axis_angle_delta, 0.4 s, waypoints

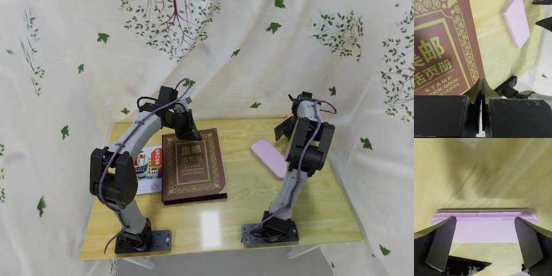R 347 -369 58, 5 -10 -99, -86 -51 1, 86. L 335 6 181, 22 -65 -73, -15 -76 63, 0. Camera -169 -17 908, 56 -1 -83, -6 -100 -3

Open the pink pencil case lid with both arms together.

right position: 0.0 0.2 -0.6; rotation: 0.90 0.34 0.26 1.3; gripper: 8.7
